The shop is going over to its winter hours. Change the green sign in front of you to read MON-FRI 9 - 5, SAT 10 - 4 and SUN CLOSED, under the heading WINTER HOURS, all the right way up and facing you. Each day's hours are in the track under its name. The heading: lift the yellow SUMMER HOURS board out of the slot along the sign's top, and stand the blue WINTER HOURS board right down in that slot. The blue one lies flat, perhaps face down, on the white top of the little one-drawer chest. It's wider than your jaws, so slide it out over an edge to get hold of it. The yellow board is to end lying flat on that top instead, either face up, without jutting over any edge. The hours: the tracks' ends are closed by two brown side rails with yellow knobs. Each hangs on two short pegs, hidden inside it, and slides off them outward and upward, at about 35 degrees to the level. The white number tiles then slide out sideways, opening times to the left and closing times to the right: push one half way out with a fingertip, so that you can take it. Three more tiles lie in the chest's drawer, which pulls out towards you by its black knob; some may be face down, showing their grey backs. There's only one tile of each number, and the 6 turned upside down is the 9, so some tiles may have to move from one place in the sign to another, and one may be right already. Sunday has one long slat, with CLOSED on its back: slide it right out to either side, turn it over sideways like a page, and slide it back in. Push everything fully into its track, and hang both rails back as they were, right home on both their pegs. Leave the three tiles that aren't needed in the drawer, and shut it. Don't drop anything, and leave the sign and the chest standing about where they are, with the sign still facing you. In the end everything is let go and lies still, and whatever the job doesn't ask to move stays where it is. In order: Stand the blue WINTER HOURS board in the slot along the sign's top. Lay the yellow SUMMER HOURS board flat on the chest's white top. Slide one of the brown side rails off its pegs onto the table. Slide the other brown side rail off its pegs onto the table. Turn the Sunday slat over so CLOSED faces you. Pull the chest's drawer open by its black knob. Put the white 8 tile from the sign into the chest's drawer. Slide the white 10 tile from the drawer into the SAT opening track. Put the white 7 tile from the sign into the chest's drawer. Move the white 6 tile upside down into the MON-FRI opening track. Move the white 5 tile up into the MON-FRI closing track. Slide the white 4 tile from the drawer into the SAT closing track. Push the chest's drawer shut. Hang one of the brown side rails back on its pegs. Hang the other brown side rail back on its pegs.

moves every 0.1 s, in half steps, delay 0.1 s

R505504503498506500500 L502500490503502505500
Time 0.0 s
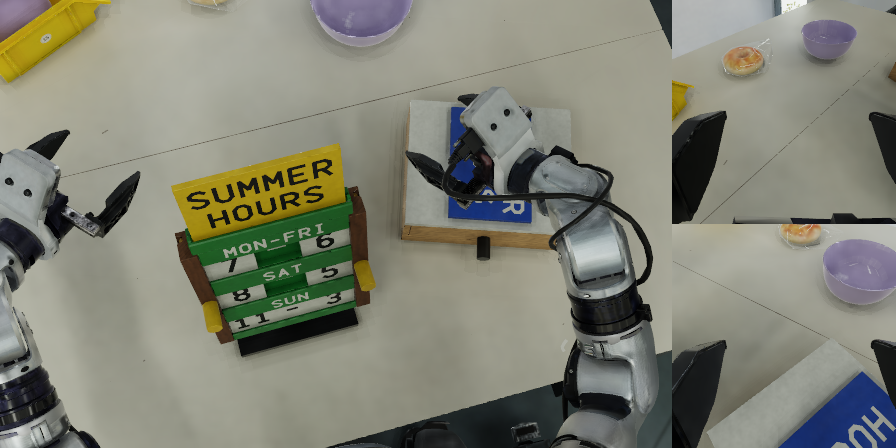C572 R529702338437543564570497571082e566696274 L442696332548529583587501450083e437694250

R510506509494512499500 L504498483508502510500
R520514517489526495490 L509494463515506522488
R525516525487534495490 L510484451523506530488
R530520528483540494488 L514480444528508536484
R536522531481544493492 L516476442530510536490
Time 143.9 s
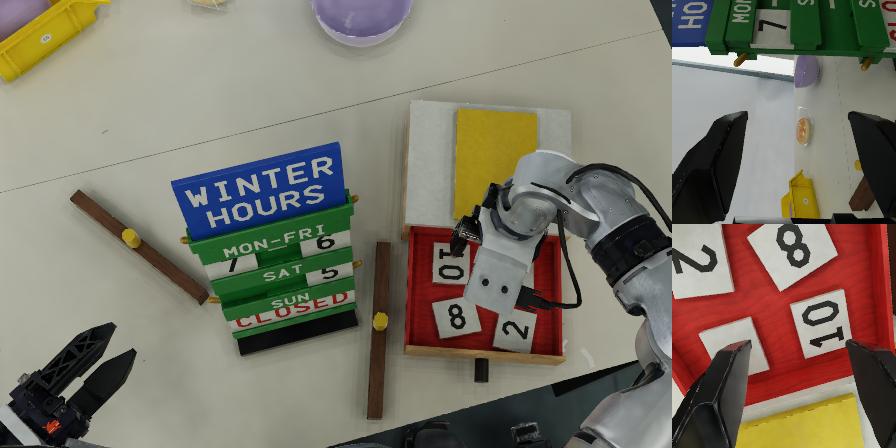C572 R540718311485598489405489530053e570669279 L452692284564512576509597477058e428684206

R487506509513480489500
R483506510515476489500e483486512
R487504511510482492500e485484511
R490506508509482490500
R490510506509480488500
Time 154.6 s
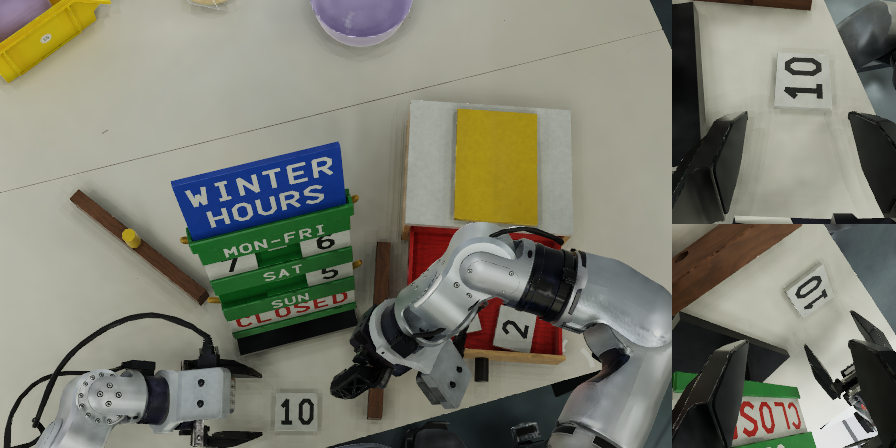C572 R502716282451584475460453421057e564676283 L480734272580560502505497400058e428692227

R501488504496506507500 L504498499
R498492501499502506500 L504498499
R496494501 L504498499
R498496501 L503500497
R498496501
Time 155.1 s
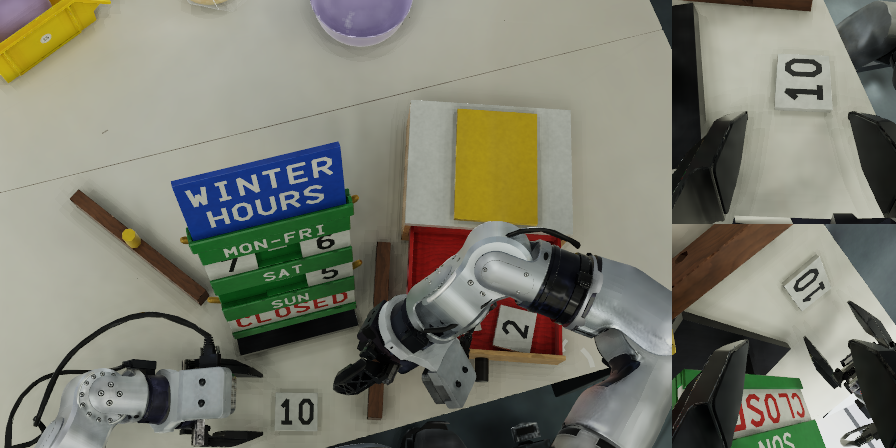C572 R503716283449582475459451423057e566676282 L481734271580560502504497400058e428692227

R498496501
R498496501
hold
hold
hold
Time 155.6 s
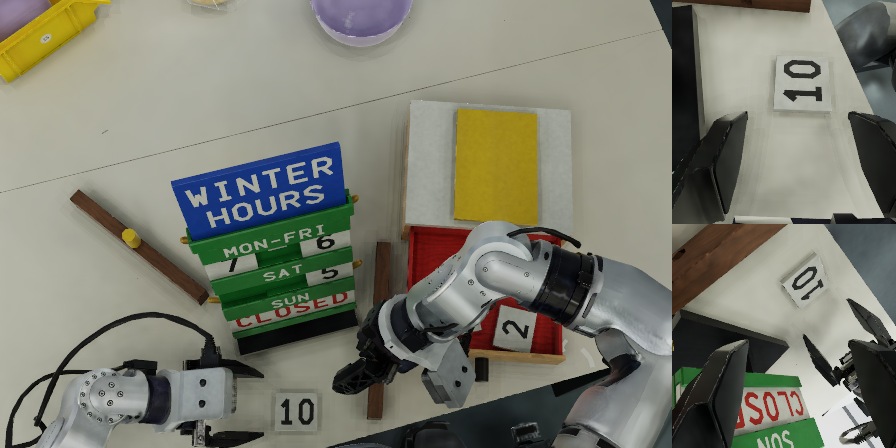C572 R503715283448582475459451423057e566676282 L481734271580560502504497400058e428693227

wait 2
L504506499500502500500
L511510498
L522520495498504500500
L526528494500506500500
L526530496
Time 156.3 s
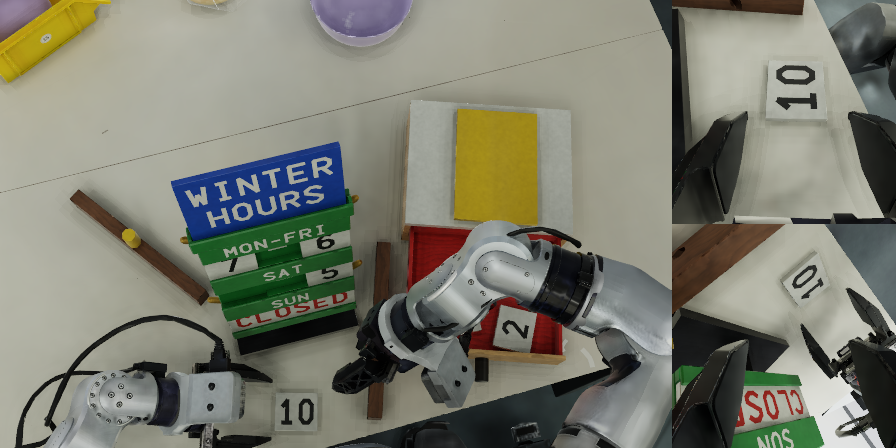C572 R503715283448582475460451423057e566676282 L485737270581559498500496400058e429695228

L521526499
L518520502
L516516502
L510510502
L501508502
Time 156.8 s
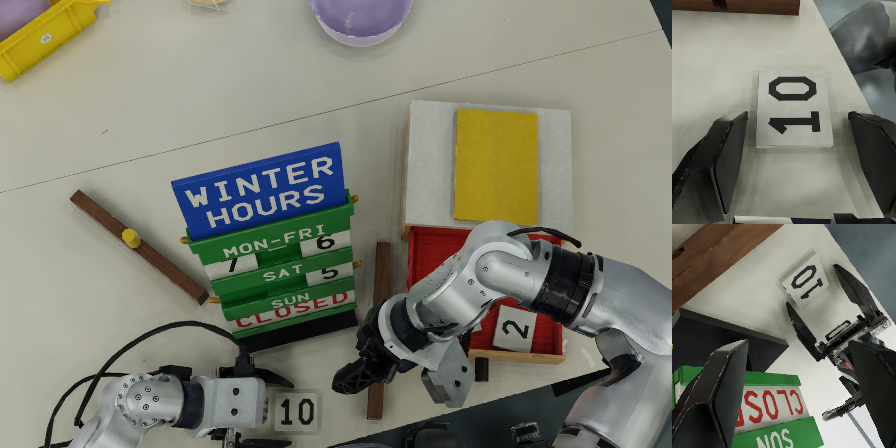C572 R503715283448581475460450423057e566676282 L489740269581558497499498400058e431698229

L500508502497498503460
L498506501497498503460
L497506503499496504460
L495506503499498504460
L496506501499498504460
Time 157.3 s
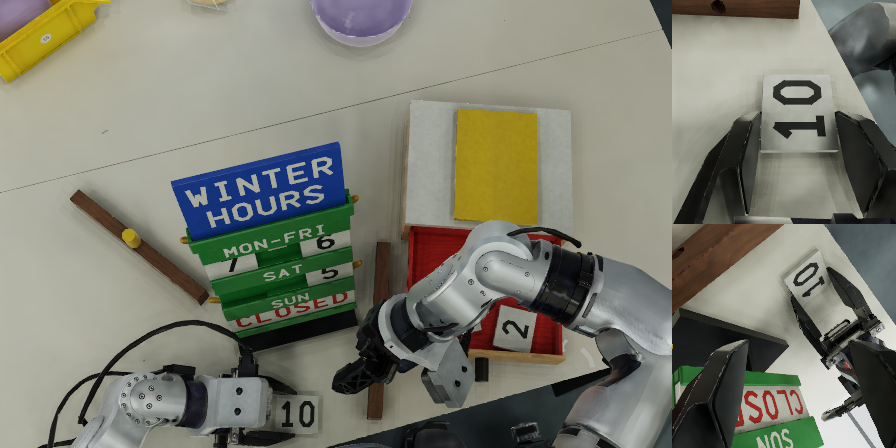C572 R503715283448581475460450423057e566676282 L489740269581558497498497400041e431698230

L496506501500498502460
L496494501
L496484501
L493464502504498501490
L493446504509498498490
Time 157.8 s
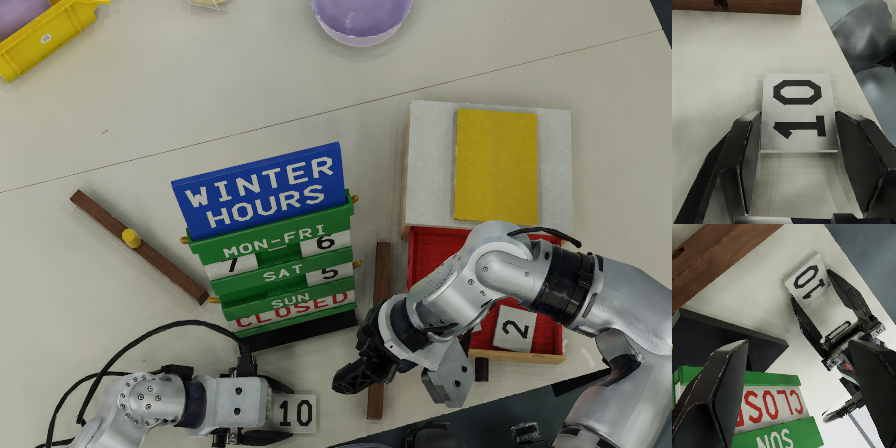C572 R503715283448581475460450423057e566676282 L487740270579562499500497400042e430696228

L487440513524496495490
L481442518537494492490
L472448522547492493490
L471444526553494492490
L468446529555494495490
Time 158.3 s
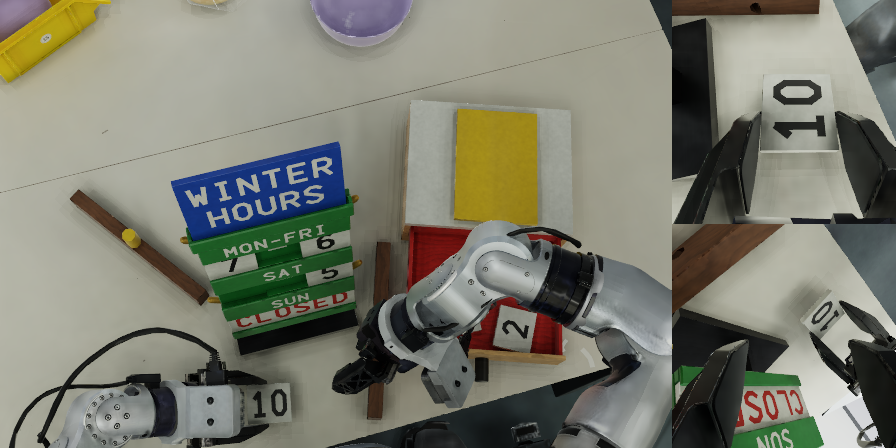C572 R503715283448581475460450423057e566676282 L480732273578560518508519402042e427690222

L464444530555494495490
L458448529554492497490
L457448526554492497490
L457448526554492497490e498480481
L453446526554492499490e499486485
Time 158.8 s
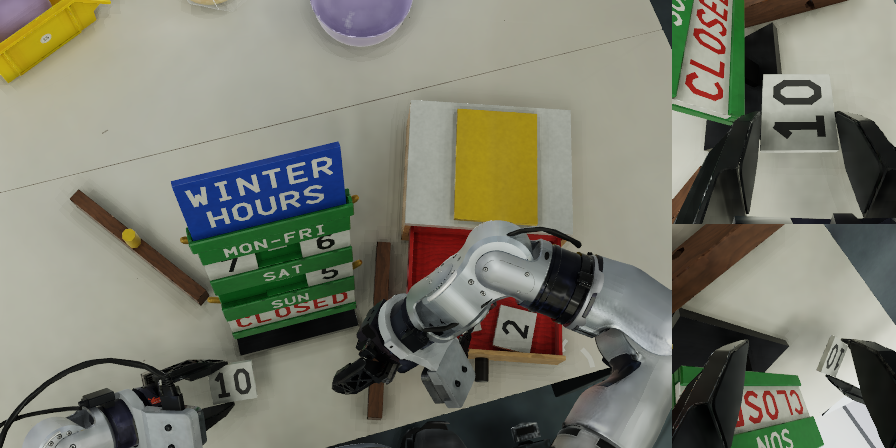C572 R503715283448581475460450423057e566676282 L470724278575549545516552416042e427686215

L457448525552492498490
L461450524552492498490
L469450527552492498490
L471452526551492500490
L481452528549490500490
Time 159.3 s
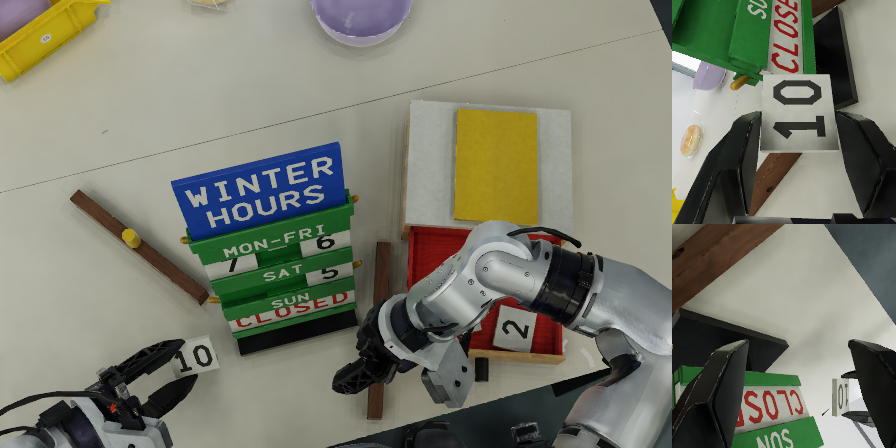C572 R503715283448581475460450423057e566676282 L462716284570530565521578441041e428688212

L487454528549490500490
L495454530549490500490
L499454531549490500490
L500458527545492501490
L501462523539492501490
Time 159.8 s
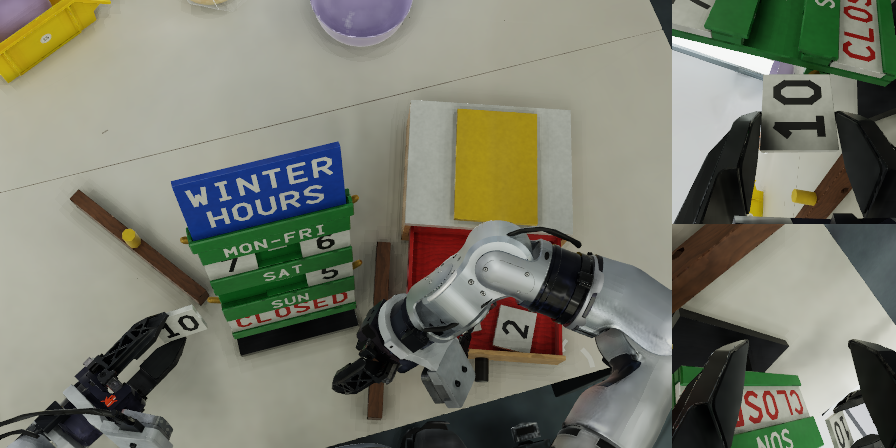C572 R503715283448581475460450423057e566676282 L460708292563505577525593473041e431696212

L500474510524496502490
L501482502512500501490
L502486499
L502488499
L503488497
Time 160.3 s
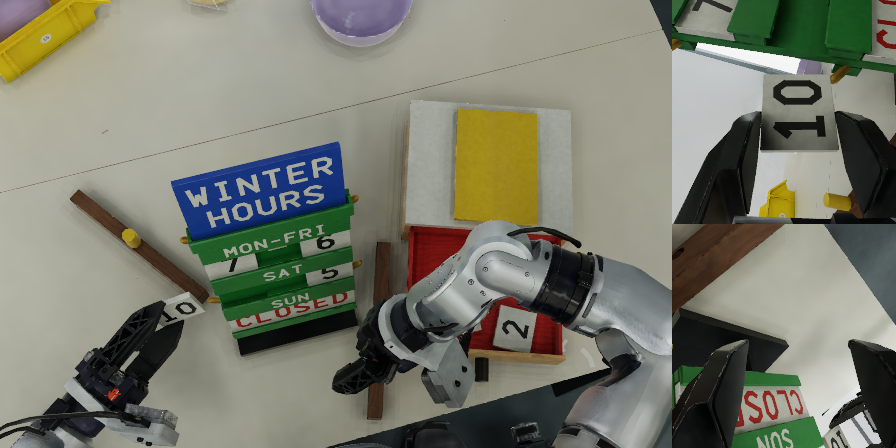C572 R503715283448581475460450423057e566676282 L460706294561499579524596483041e433699213

L503488497
L502488499
L502492499
L502494499
hold
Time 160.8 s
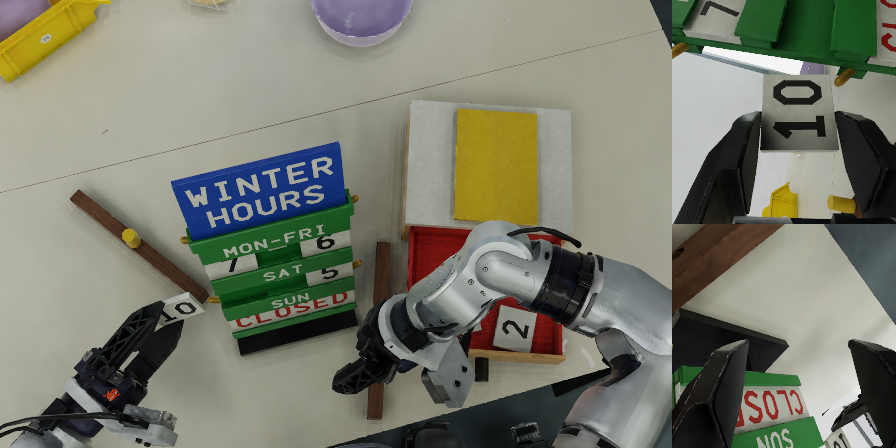C572 R503715283448581475460450423057e566676282 L460705293562498579524596484041e433699213

hold
hold
hold
L508498500
L514496501501500502490
L520496503
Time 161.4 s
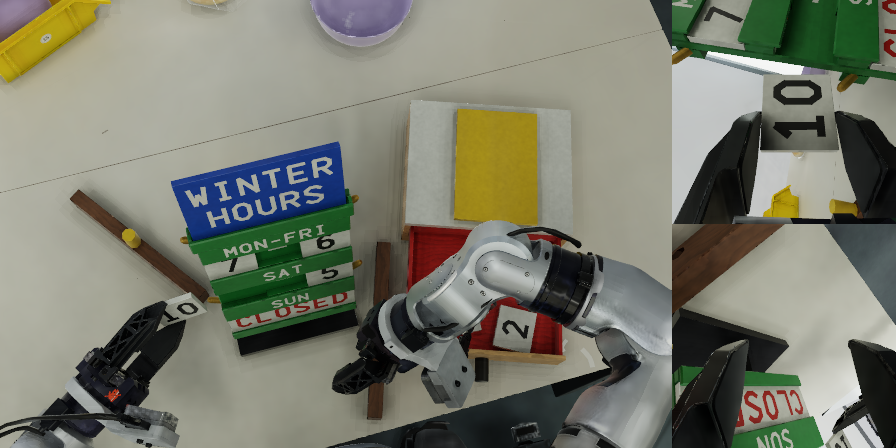C572 R503715283448581475460450423057e566676282 L461704293562497578525596484041e433700213

L522498503501500504490
L521504505
L517508506
L511512507
L507514506
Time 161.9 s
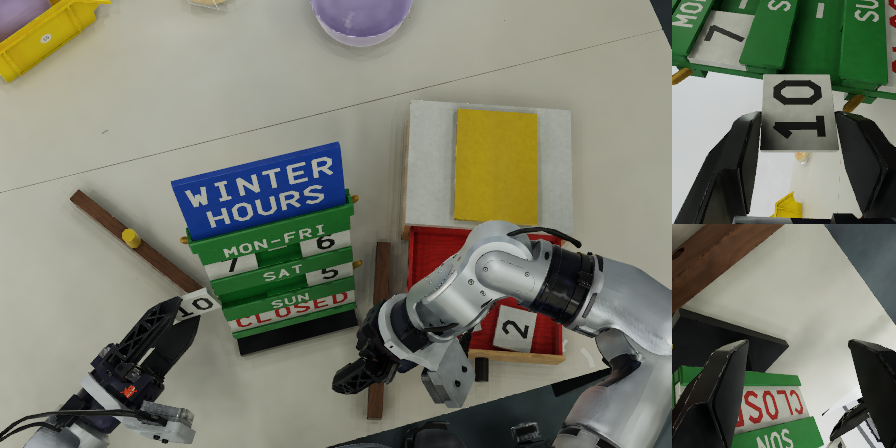C572 R503715283448581475460450423057e566676282 L465704294562497578524596485041e434701213

L503516503
L500522500
L500516498
L502512500
L504506501499500506490
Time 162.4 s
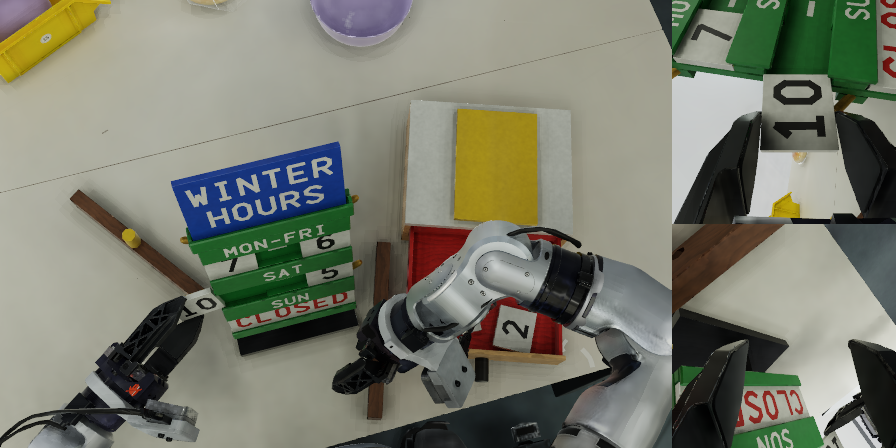C572 R503715283448581475460450423057e566676282 L465705294562497578523596485041e434701213

L506506501495502511490
L508502502494502515490
L508500502494504517490
L508500502494502517490
L508500502494502515490
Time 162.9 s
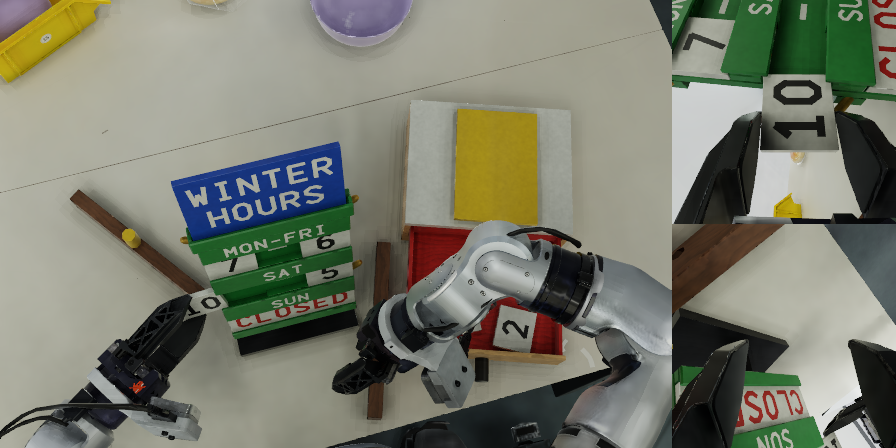C572 R503715283448581475460450423057e566676282 L466705295564505577515597482041e433700214

L506500501496502509490
hold
hold
hold
hold
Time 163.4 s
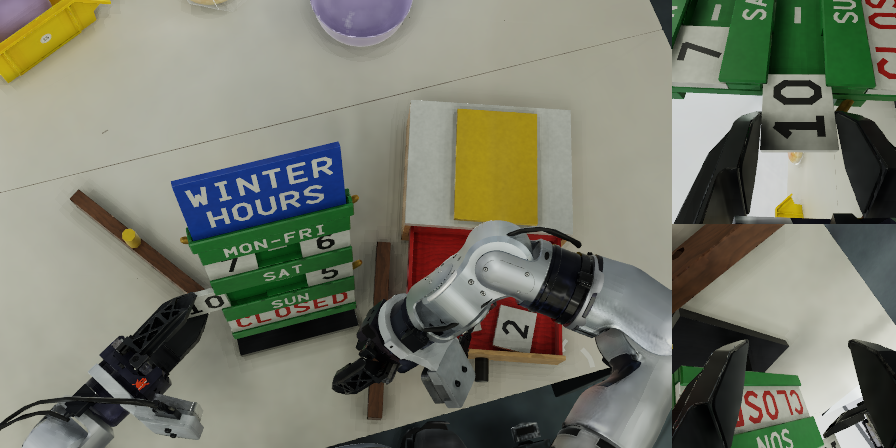C572 R503715283448581475460450423057e566676282 L467705295564508576511597480041e432699214

L506502501497500503490
L512502503497502505490
L519500505497502505490
L521500505496504507490
L516500504497502503514
L508500502498500501514
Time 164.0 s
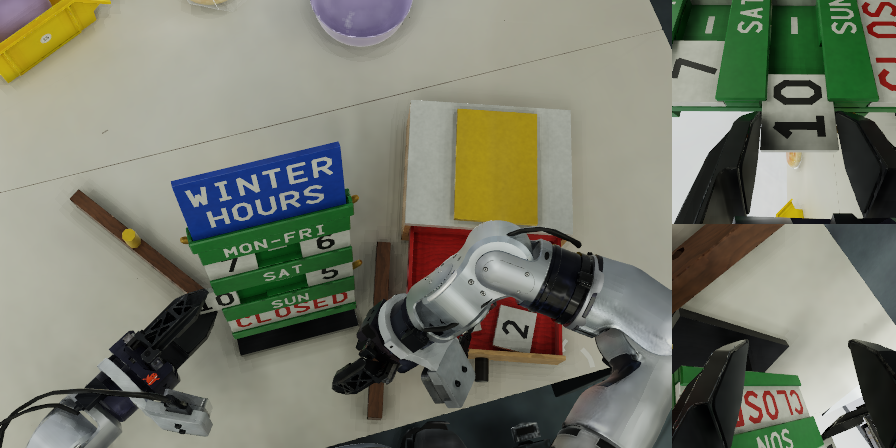C572 R503715283448581475460450423057e566676282 L470705296565513575506597478042e432699215

L502500500498500500512
hold
hold
hold
hold
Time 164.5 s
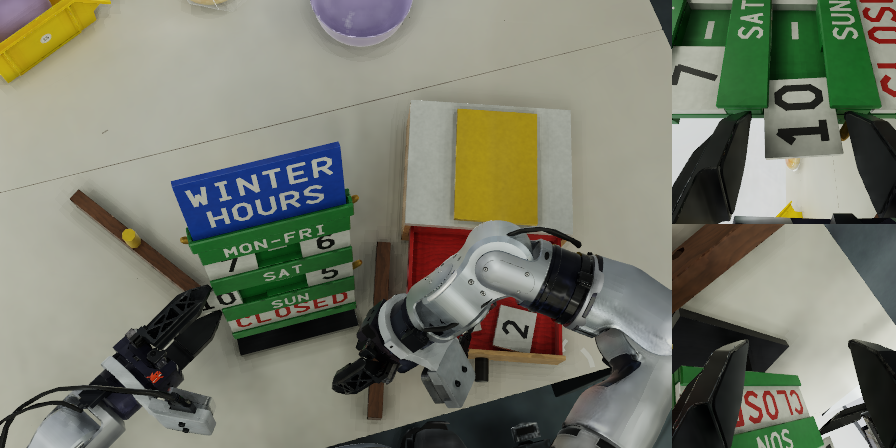C572 R503715283448581475460450423057e566676282 L471704296565513575506597478053e432698215

L494500492
L490498483
L481494475502498500495
L476488472504498499495
L474486481506500499478
L469488492506500499481
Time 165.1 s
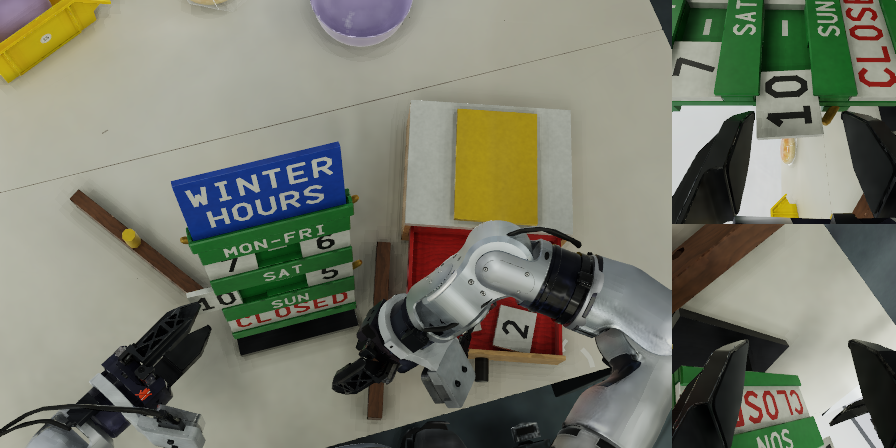C572 R503715283448581475460450423057e566676282 L467705291565514575506597477041e431696211

L465494502506498499472
L467496502504498499481
L476498513504498501484
L487502521502498500493
L500504525502498500491
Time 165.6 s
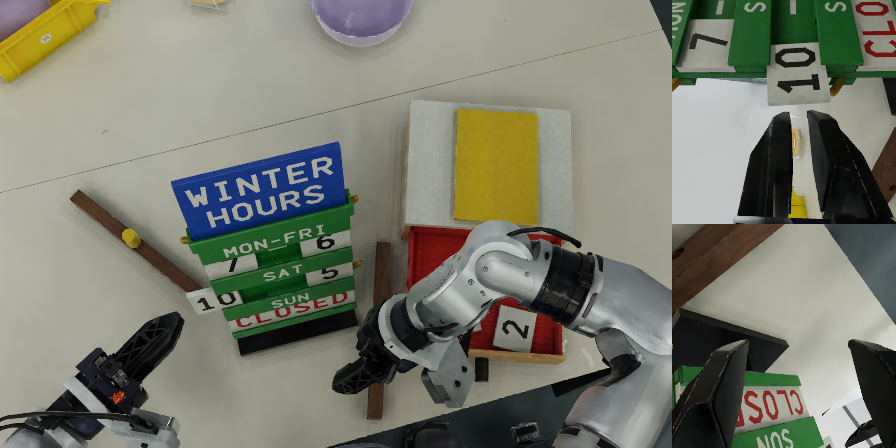C572 R503715283448581475460450423057e566676282 L462703293564511576506598481005e431695212

L509512521
L520512517
L530508513
L537504509
L537502507
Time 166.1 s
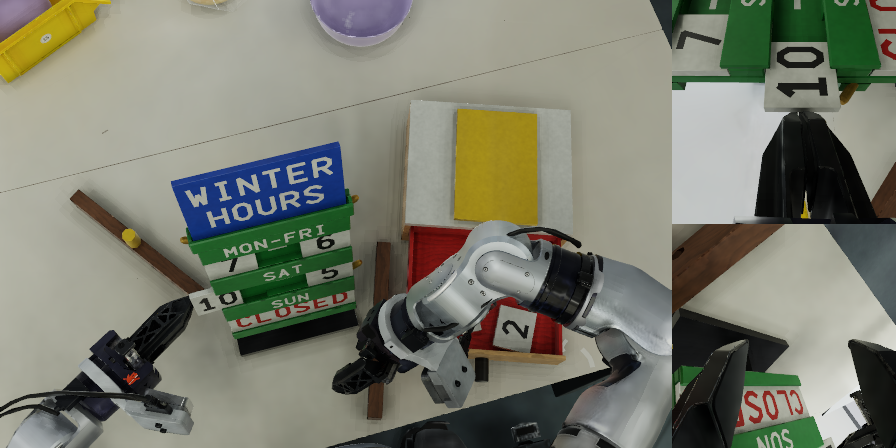C572 R503715283448581475460450423057e566676282 L466705296564511576507598480000e431698215

L532502506
L526502504
L516502502
L508502500
L499500496
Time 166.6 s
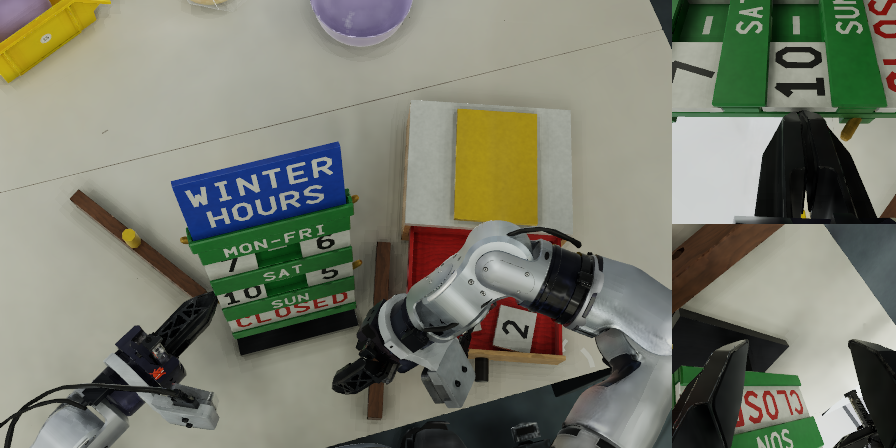C572 R503715283448581475460450423057e566676282 L471705297564511576507598480000e432700216

L496500493
L487498487
L483494486
L481494487
L482492489
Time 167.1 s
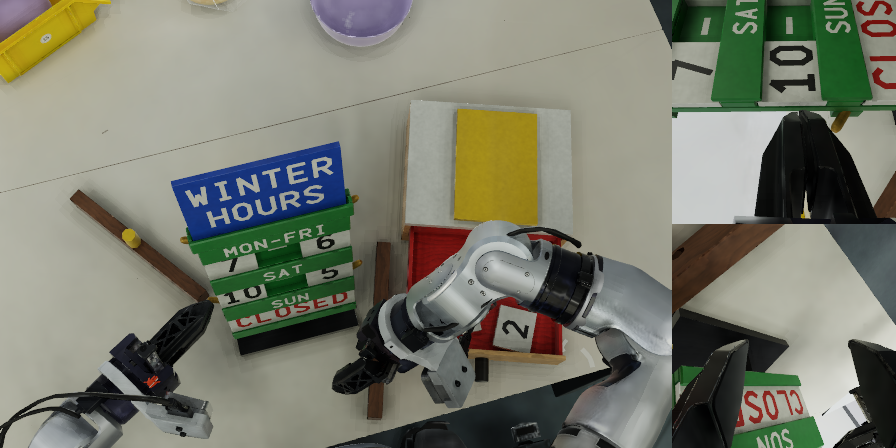C572 R503715283448581475460450423057e566676282 L469705295564512576506598479000e432698214

L484494490
L484494490
L484494490
L485494492
L491494496
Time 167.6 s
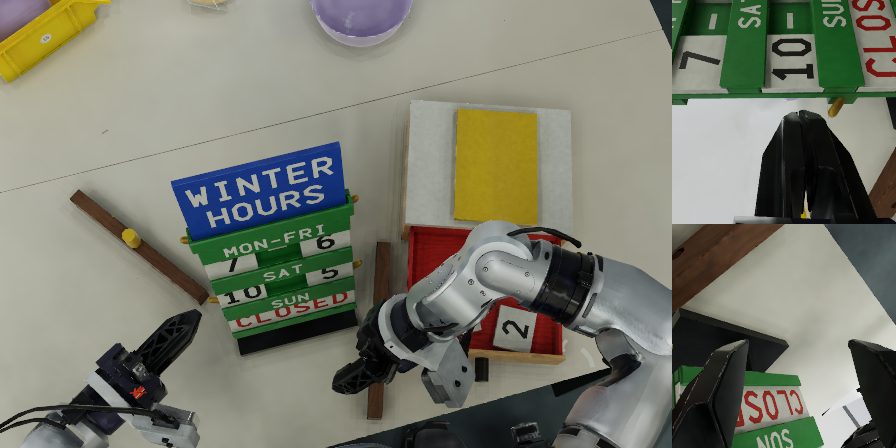C572 R503715283448581475460450423057e566676282 L466705292564512576506598480000e431697212

L494496499
L496498501
L496498501
L496498501
hold
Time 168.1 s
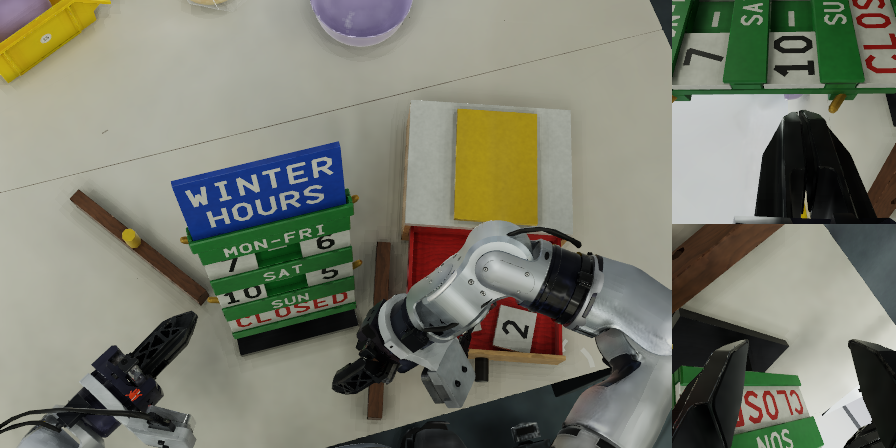C572 R503715283448581475460450423057e566676282 L465704292564511576506598480000e431696212

hold
hold
hold
R500496502497504503500 L498490501498502500518
R497492503492510508500 L496480501498502500518
R494484507486518517489 L492452506497506497540
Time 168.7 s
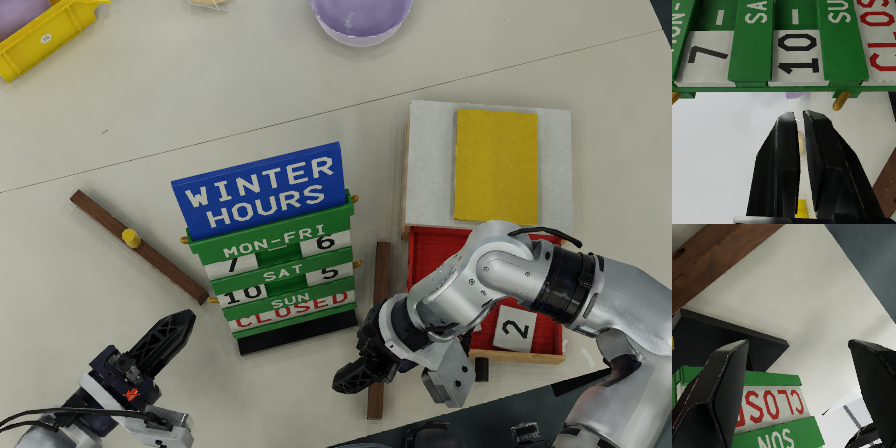C572 R503715283446581475459449425057e567676281 L465703292564512576506598480017e430694212

R489476510482522524489 L491430510497506495540
R489478510487518519494 L494440509499506496529
R487476511485520521491 L492450506499504494510
R487474511481522526492 L492450508499504494500
R488470514476528529487 L494460507
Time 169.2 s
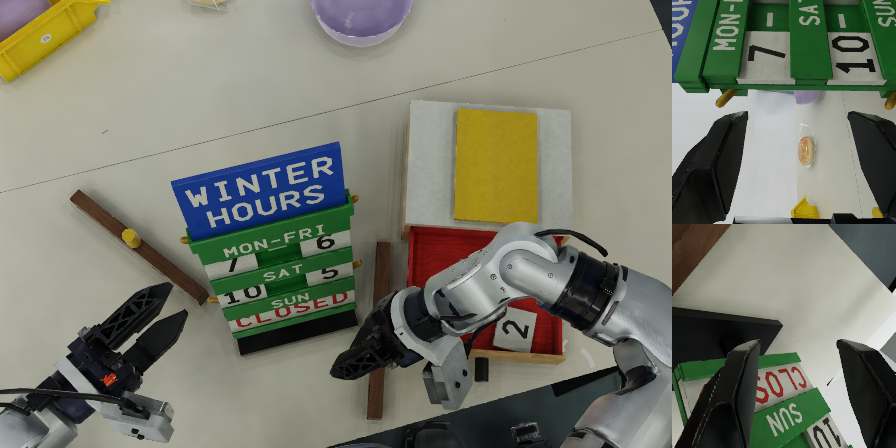C572 R502712285432569475456434439039e571677278 L463691294568511573508597478057e427689215

R486466517478528532491 L495480503
R484464517478530532487 L498496501
R486464517478530532491
R486464517478530532490
R484462515477528534494
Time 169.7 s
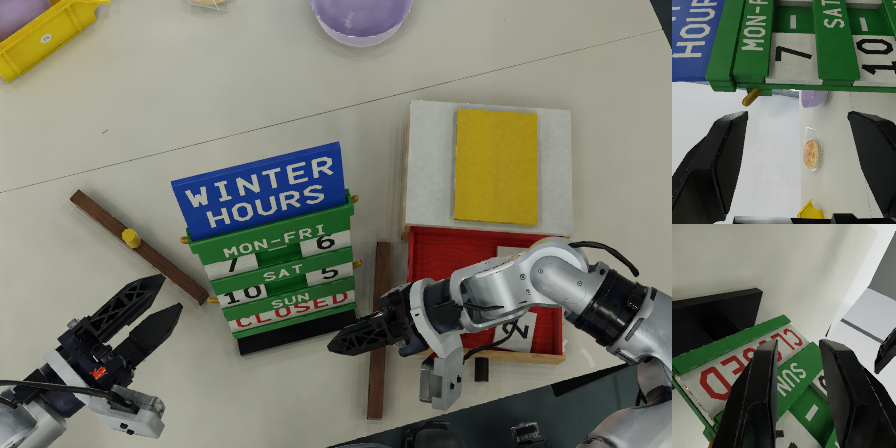C572 R501707289414549483460417462021e576679273 L463688294569510572509597478057e427687216

R486462515477528534491
R488462516478528532494
R488462516480528532493
R488462516480528532495
R488464516478530532495
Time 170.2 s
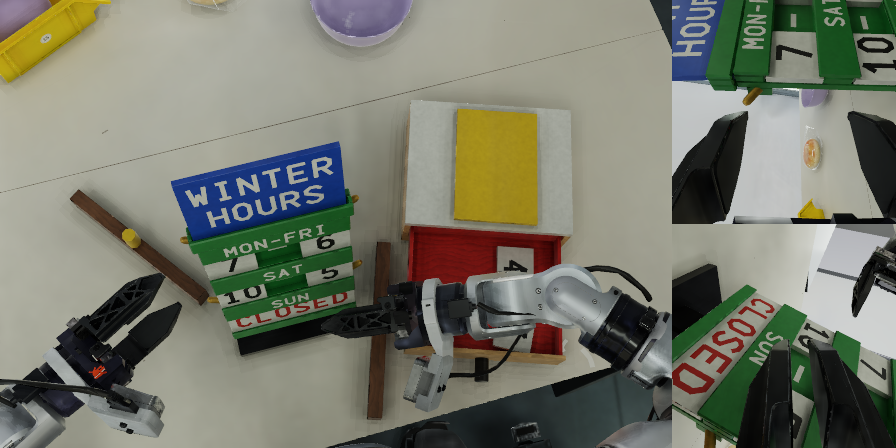C572 R500703292404526496474405484007e579681268 L463688294568510572509597478057e427687216

R490464516478530532500
R490464516478530532495
R490462514478528532500
R488462514478528532500
R490464514478528532500
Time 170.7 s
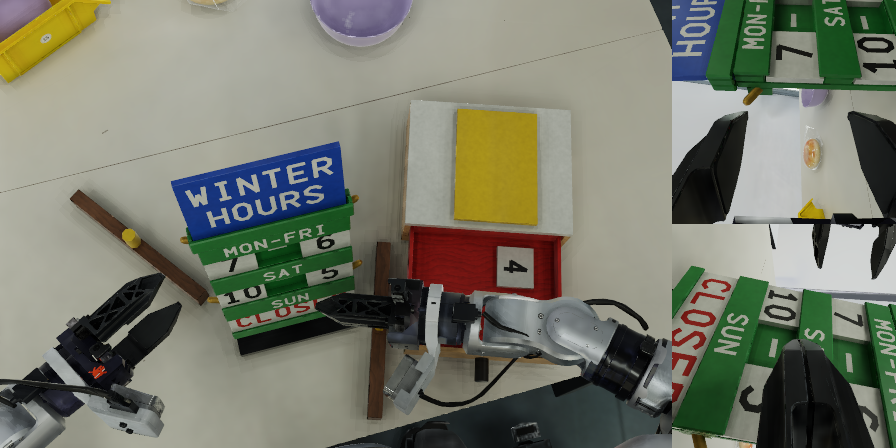C572 R499698295402507516494400505000e581685264 L463688294568510572509597478057e427687216

R490466514477528534500
R493468513478528532500
R494476507485518521500
R495480505488516518500
R495482503488514516500
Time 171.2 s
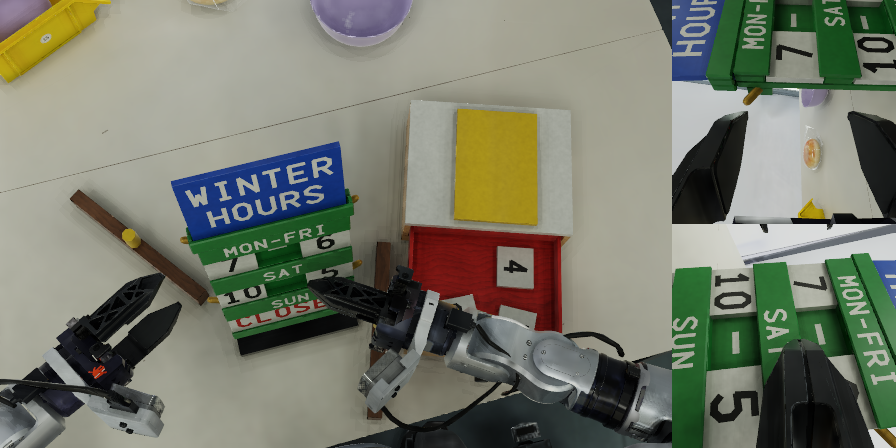C572 R497693298407492535514403517000e580691261 L463688294568510572509597478057e427687216

R495482503485516519500
R498488501490512514500
R496488501488512514500
R496488499488512514500
R497488497488510514500e483534486
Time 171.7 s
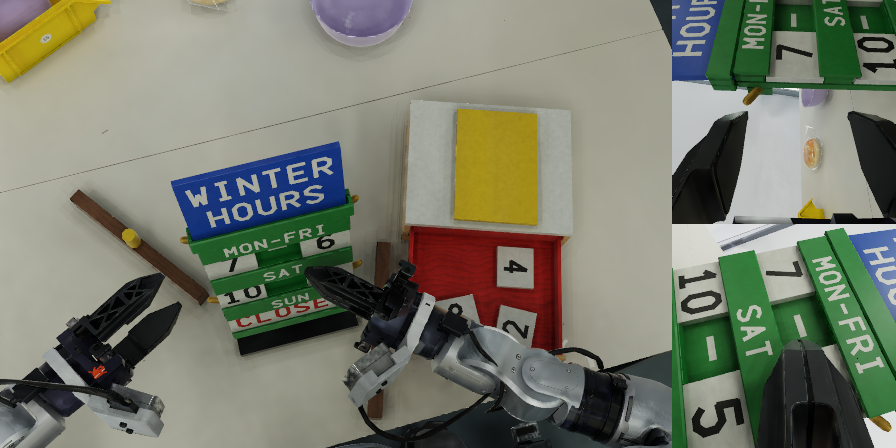C572 R497690300413485547528407523000e578696260 L463688294568510572509597478057e427687216

R497496495494504507500e491524487
R499496494
R499494494
R498496491
R498498491
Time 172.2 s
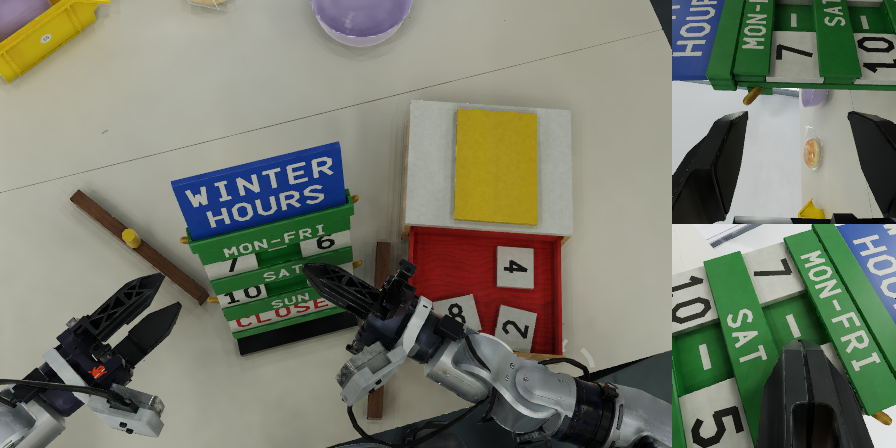C572 R496691300414485549531408526000e576699259 L463688294568510572509597478057e427687216

R498496493
R499498496
hold
hold
hold
